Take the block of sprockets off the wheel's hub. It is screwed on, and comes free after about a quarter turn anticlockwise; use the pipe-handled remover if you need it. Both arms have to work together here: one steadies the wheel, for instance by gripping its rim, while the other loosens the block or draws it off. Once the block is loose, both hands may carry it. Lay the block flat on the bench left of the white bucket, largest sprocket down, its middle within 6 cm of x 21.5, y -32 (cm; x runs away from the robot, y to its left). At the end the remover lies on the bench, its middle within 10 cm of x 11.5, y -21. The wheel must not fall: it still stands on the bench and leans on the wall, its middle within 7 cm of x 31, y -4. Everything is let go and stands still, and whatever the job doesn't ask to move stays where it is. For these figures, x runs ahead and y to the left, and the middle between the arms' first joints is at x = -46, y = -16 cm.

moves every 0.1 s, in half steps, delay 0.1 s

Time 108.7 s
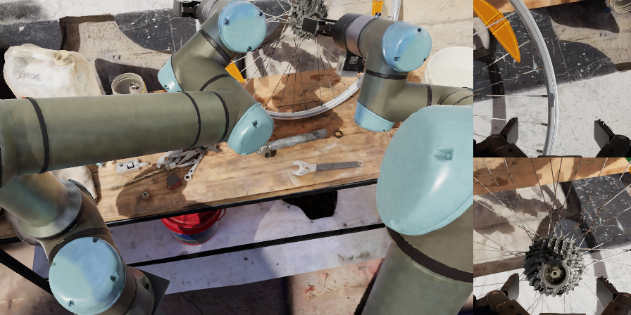C555 R550633440473544586405476482087 L480622439472544585405476481088

R497506519 L496510515500500498460
R497504519 L496510517502500498475
R496504517 L494510517502500500491
R496504517 L494512517
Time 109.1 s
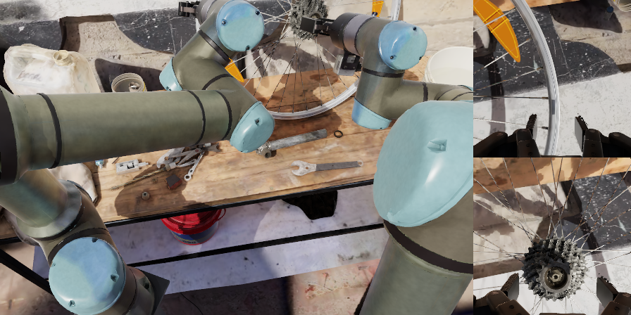C555 R550634443473544586405476482087 L480623442473544586404477481048

R496506517 L494512515500500498500
R496506517 L496514515
R496504517 L496510515
R496504517 L496508515
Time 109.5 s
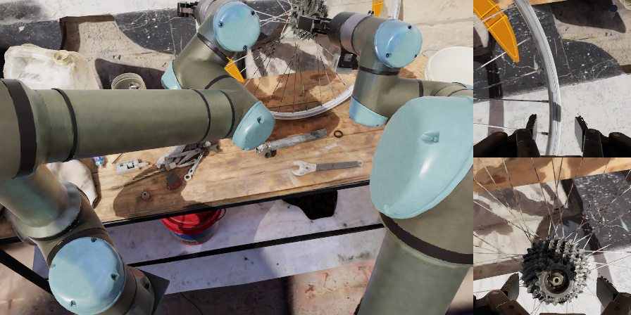C555 R549636446473544586405476482087 L479625445473544586404478481048

R498502512 L496504511
R499502510 L497504508
R497502510 L497504508
R497502510 L497504508
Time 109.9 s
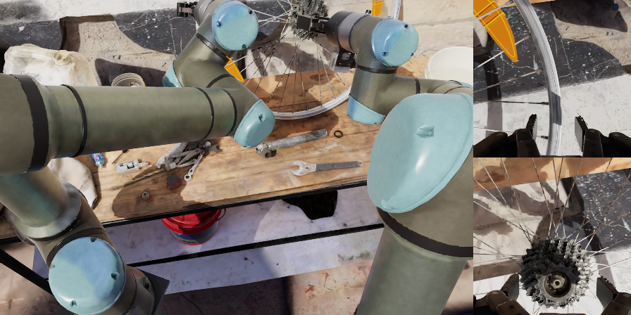C555 R549636448473544586405476482087 L478626447473544586404478481048

R497504510 L497504508
R499502510 L497504508
R497502510 L497504508
R497500508 L497504507
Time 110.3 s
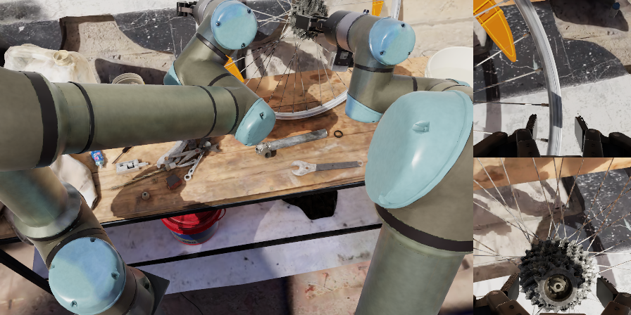C555 R548637450473544586405476482087 L478627448473544586404478481048

R497500507 L499502506
R499500506 L499502506
R499502506 L499502506
R499502506 L499504504
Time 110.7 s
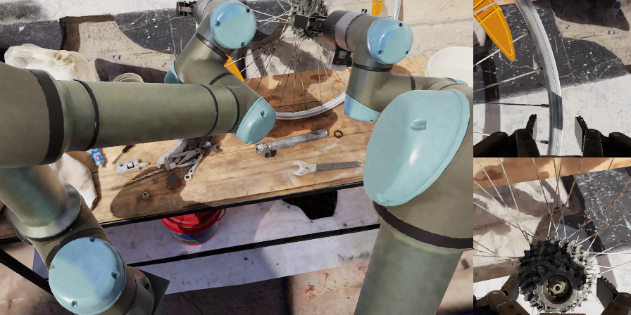C555 R548638451473544586405476482087 L478628449473544586404478481048

R499500506 L499502504
R499498506 L499502504
R501498504
R499500504 L498502502
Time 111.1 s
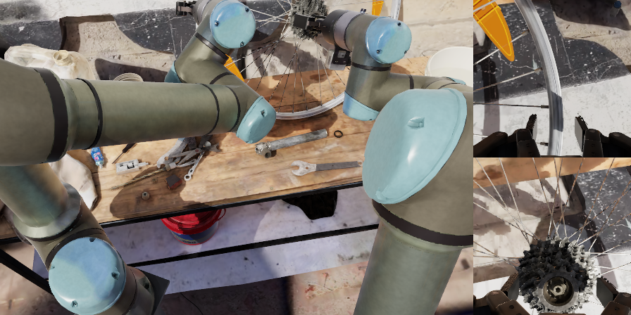C555 R547638452473544586405476482087 L477628450473544586404478481048

R499500504 L499502504
R499502506 L499502504
R499500506 L499502504
R499500506 L499502504
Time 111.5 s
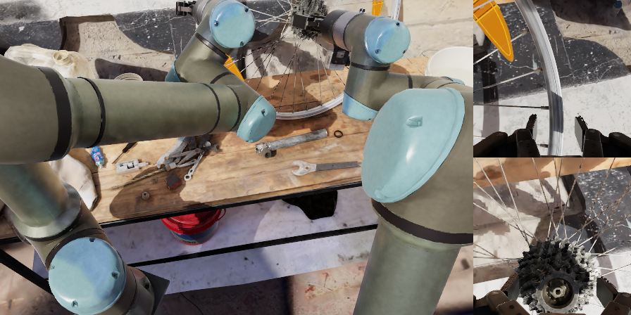C555 R547639453473544586405476482087 L477628451473544586404478481048

R499500506 L499502504
R501502506 L499502504
R501500504 L498500502500500500467
L498500502500500500467
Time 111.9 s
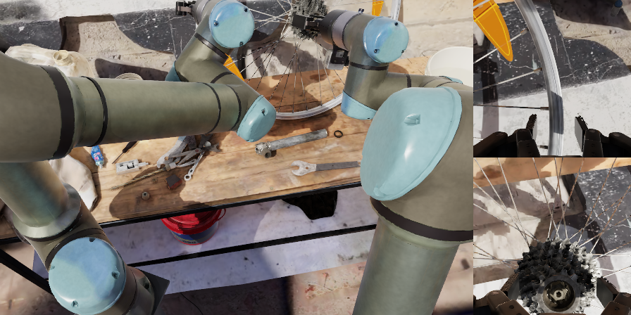C555 R547639453473544586405476482087 L477629451473544586404478481048

L500500500500500500460
L500500500500500500468
L500500500500500500483
L500500500500500500483
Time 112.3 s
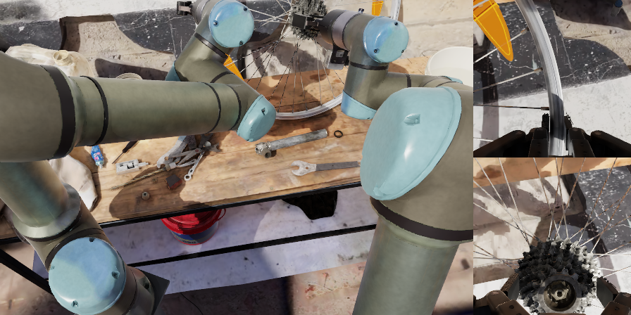C555 R547639454473544586405476482087 L477629451473544586404478482018

L500500500500500500483
hold
R500498500500500500493
R498498502500500500493
R498498502500500500491
hold
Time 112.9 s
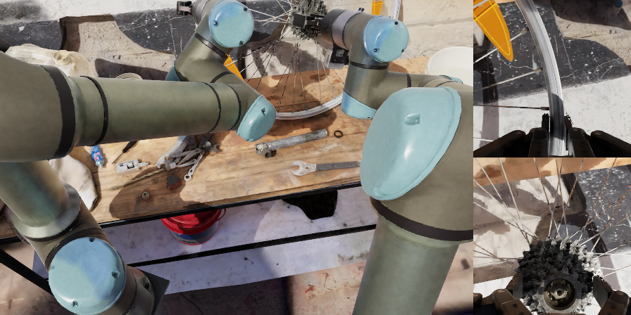C555 R547639454473544586405476482081 L477629451473544586404478482018

hold
hold
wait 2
R500500500500500500493
R500500500500500500493
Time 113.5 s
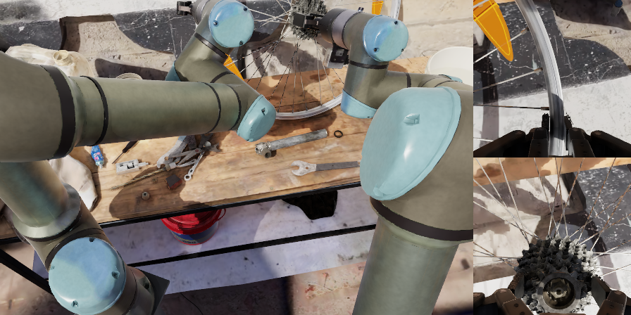C555 R547639454473544586405476482078 L477629451473544586404478482018

R500500500500500500490
R500500498500500500492
R500500498500500500460
R501498496500500500460
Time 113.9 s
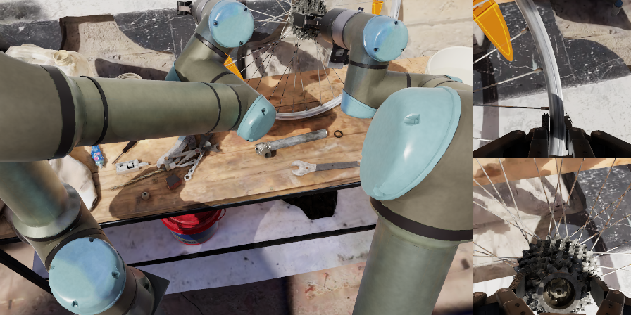C555 R547639454473544586405477482076 L477629451473544586404478482018

R501498494500500500460
R501498494
R502496498512480460490
R502496498525460420490
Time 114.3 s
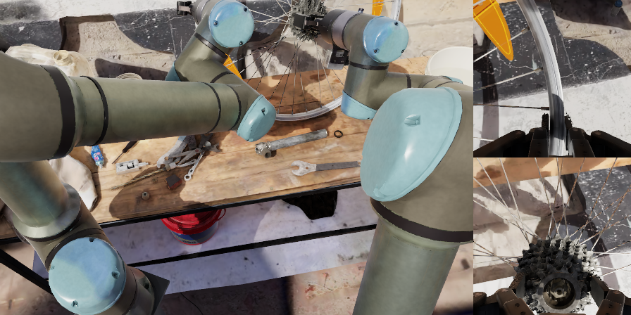C555 R547639453473544586404479481076 L477629451473544586404478482019

R502496500533446392490
R502496500533446394490
R502496500533446394490
R502496500533446392490
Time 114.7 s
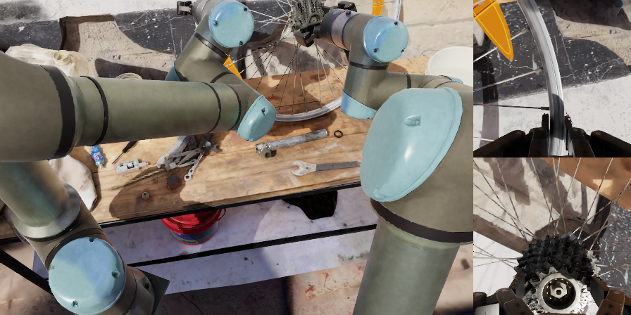C555 R547639453473545585423543453076 L477629451473544586404478482019

R504494499525462422490
R504494497515476451490
R503492495510486472490
R505492495510486472490
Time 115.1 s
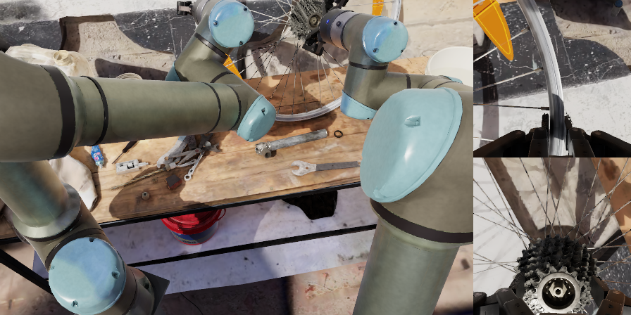C555 R547639453474545585463577448076 L477629451473544586404478482019

R505492495510486472490
R505492495510486472490
R505492495510486472490
R503492495510486472490
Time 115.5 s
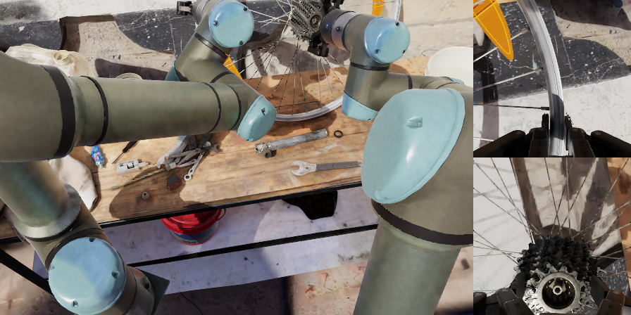C555 R547639452474545585480584450076 L477629451473544586404478482019

R504492497506492483490
R504492499503498492490
R504494499
R504494499
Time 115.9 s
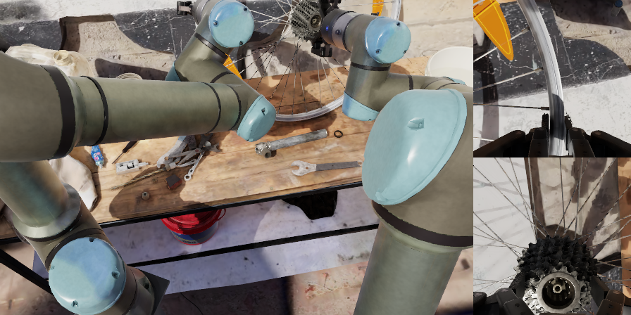C555 R547638452474545585493587452076 L477629451473544586404478482019

R504494499
R502494500
R502494502
R502494502
R502494502
R502494500
R502494500
R502494502
R502496502
R502496502
R505490491
R508486483
R509482477
R504490475
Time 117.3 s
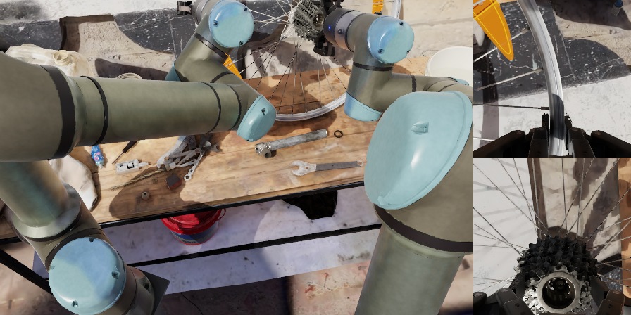C555 R548636450475545586493588452076 L477629451473544586404478482019

R504490475
R506490475
R504486475496506515490
R504484475490514530490
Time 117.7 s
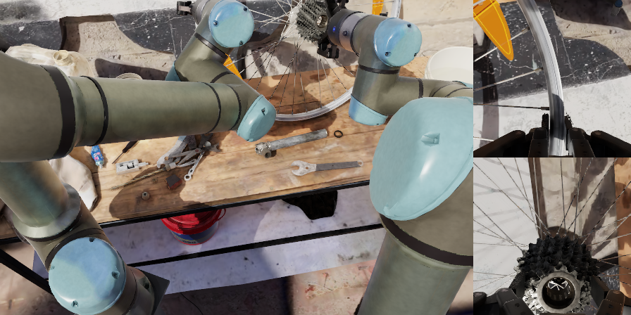C555 R550634445475544586492588452076 L477629451473544586404478482019

R507484477488520540490
R513486480488520540490
R515488480488520540490
R515486480488518540490
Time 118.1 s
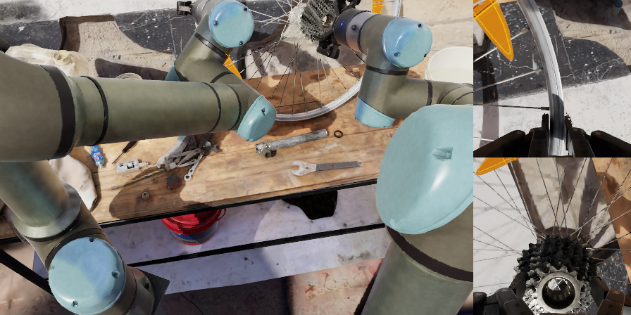C555 R551631442475544586470581449076 L477629451473544586404478482019

R513486480487518538490
R514486482489520538490
R513486480487520538490
R515486480488520540490
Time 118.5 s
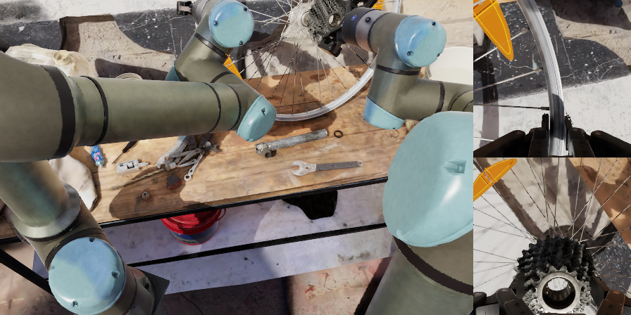C555 R555628438475544586442564450076 L477629451473544586404478482018

R515484480488518540490
R513486480488520540490
R508492487492512525490
R501498494496506511490
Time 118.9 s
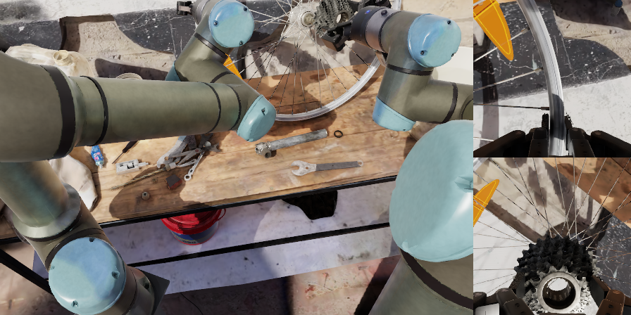C555 R558625435474544586423544454076 L477629451473544586404478482018

hold
hold
hold
hold
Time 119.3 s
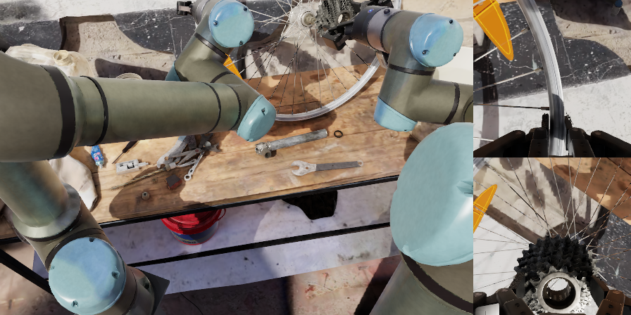C555 R558625434475545586421542455076 L477629451473544586404478482018

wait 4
R502504502
R507510503495504505490
R515522506490510512490
R526536510483516519490
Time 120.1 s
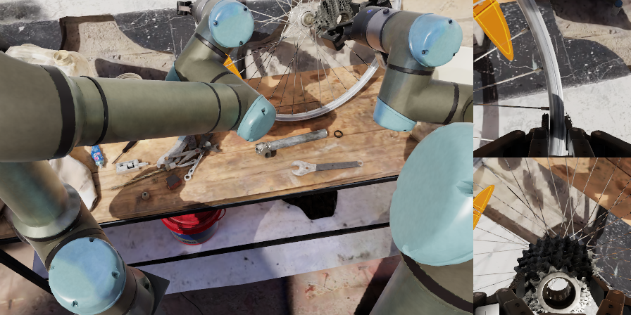C555 R558626434475546585420539455076 L477629451473544586404478482018

R534548513477522524490
R542558512474526528490
R548566509468532531490
R552574509466536533490
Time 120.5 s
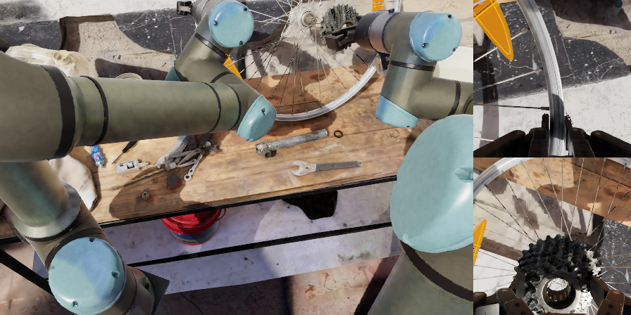C555 R564635436479554581409520463076 L477629451473544586404478482018

R553580506463542536490
R557588502461548538490
R560590495459552538490
R563592489457556537490
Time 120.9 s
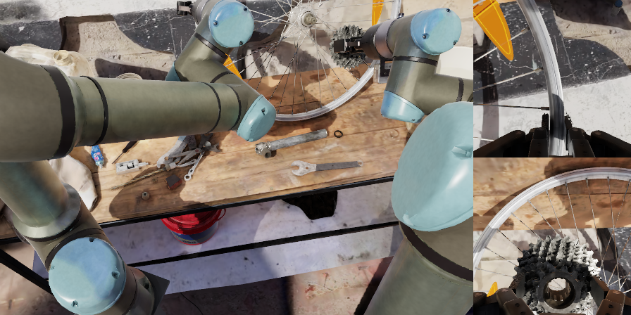C555 R573649436485569571401491488076 L477629451473544586404478482018

R562594483457558535490
R561594477459560534490
R560592469458562530490
R559588463460564528490
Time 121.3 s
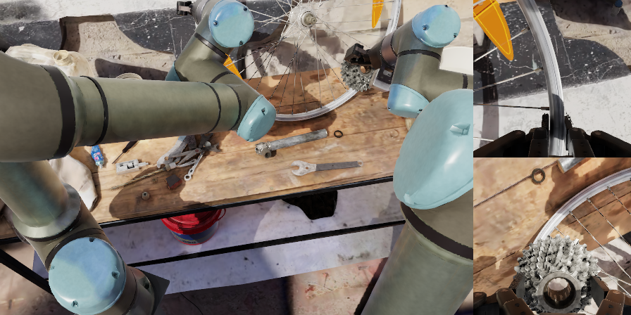C555 R584666433491583554409471529076 L477629451473544586404478482018

R555584460459564524490
R552580456460564520490
R550574452462562516490
R545566451466560513490
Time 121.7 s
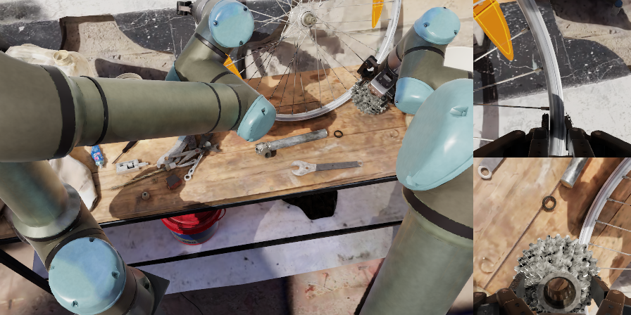C555 R594681425496594534434472570076 L477629451473544586404478482018

R541560452467556511490
R538552454471552506490
R534546455472548504490
R530538457476542501490
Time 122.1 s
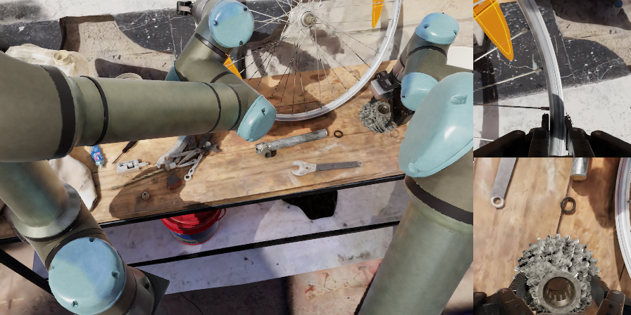C555 R601692416499599515465486592076 L477629451473544586404478482018

R525530464480534501490
R520524471484528500490
R515518480488520500490
R512512486492512499490
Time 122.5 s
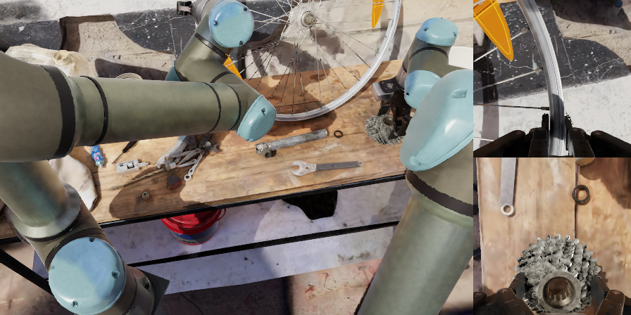C555 R604697410500600503485497599076 L477629451473544586404478482018

R507506493496506499490
R504504497
hold
hold
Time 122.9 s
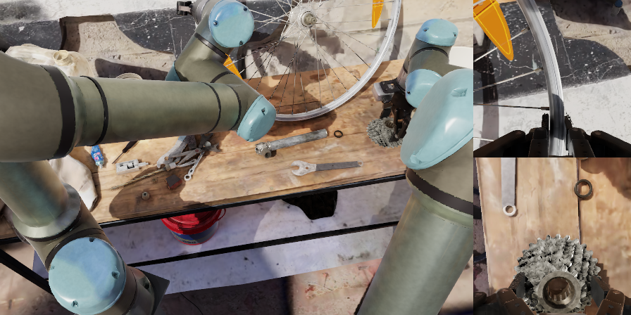C555 R605697409500600500490500599076 L477629451473544586404478482018

hold
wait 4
R502510502 L500500500500500500529
R506520501 L500500500500500500529
R508528501 L500500500500500500529
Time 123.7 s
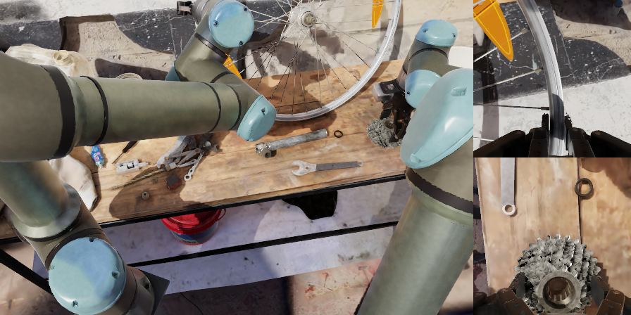C555 R606699409500600500490500599076 L477629451473544586404478482023

R508528499 L500500500500500500521
R506530499 L503496492500500500508
R506528501 L505490481
R504520499 L506486475
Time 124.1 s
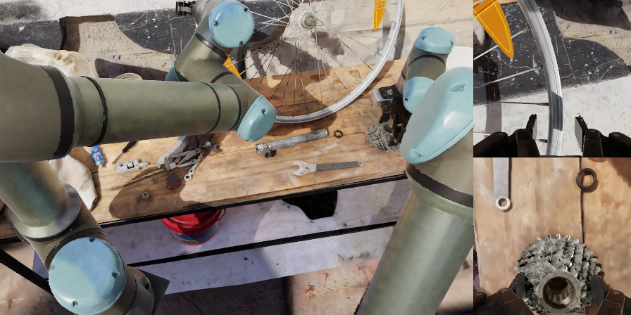C555 R607703409500600500490500599076 L477629451474544586404478482048

R502508500 L506486475
R500502498500500500514 L506486475
R500502498500498500512 L508486475
R500492498500498500512 L508484475490510503500
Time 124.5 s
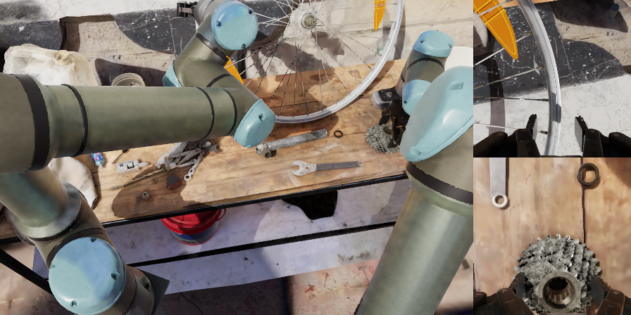C555 R607705409500600500490500599078 L479626446474544586404478482048

R500482498500500500508 L508486475481520509500
R500472498 L508484475473528510500
R502470502 L509484477473528510500
R500470500 L507482477473528510500
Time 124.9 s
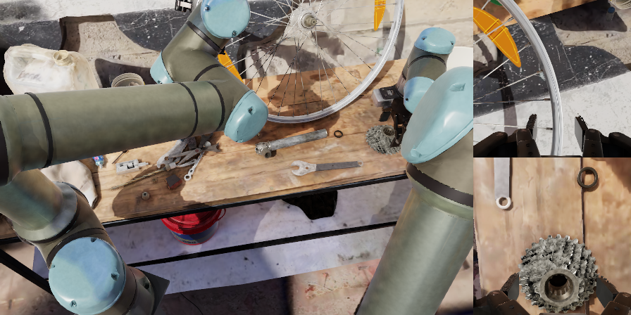C555 R607702409500600500489500599087 L480624441482553583404472497048

R498470500 L507484477475528510500
R496470499 L507484477475528510500
R494472499 L509484477473528510500
R492472499 L506482475473530510500
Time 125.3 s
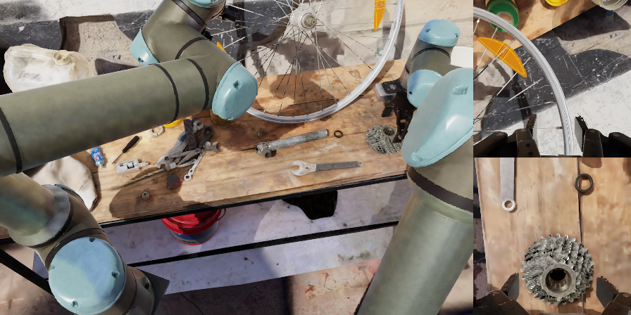C555 R607698409500600500490500599087 L482621437492566575407467519048

R492470499 L506482475473528510500
R492470499 L506484475473528510500
R492470499 L508484475473528510500
R492472499 L506484475473530510500
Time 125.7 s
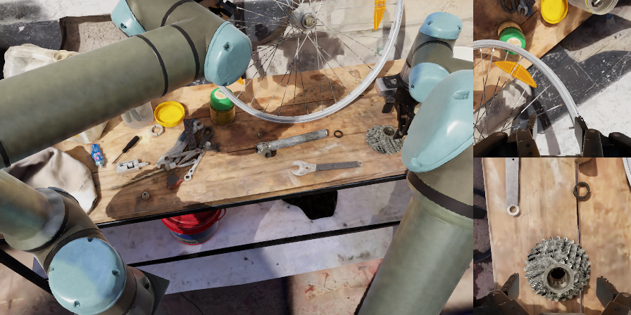C555 R605693408500600500490500599087 L484618432500578563415467541048

R492472499 L506484475475528510500
R494482499 L504490485485518506500
R498490500 L501496494494508503500
hold
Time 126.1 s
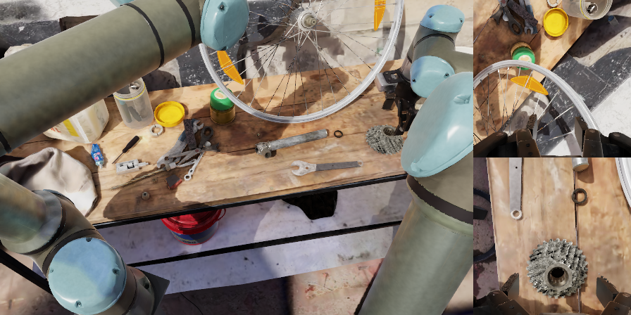C555 R604689408500600500490500599087 L485616428505585552424469558048

hold
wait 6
L518522499494504503500
L566576496485516508500
L629650485469532513500
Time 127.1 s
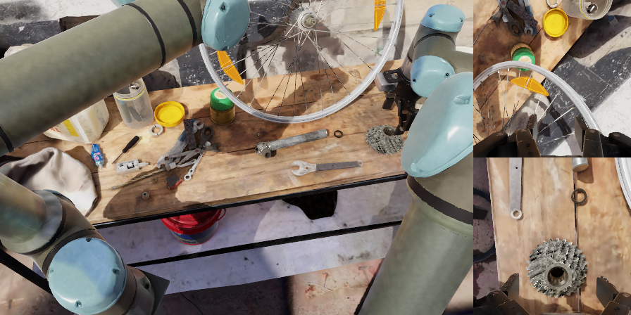C555 R604689408500600500490500599087 L486619428505587550426470560048

L675716464458546516500
L687758436450554519500
L620670450468536513500
L601670433468534513500
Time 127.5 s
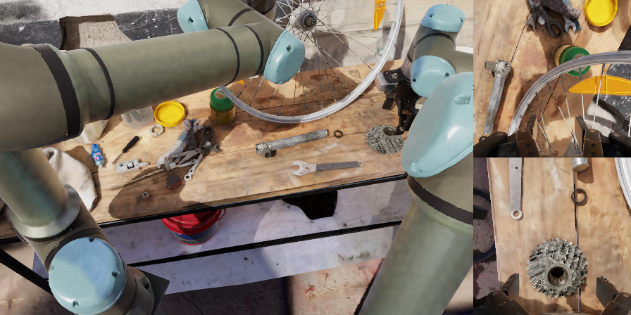C555 R604689408500600500490500599087 L515656421505597525449482584048

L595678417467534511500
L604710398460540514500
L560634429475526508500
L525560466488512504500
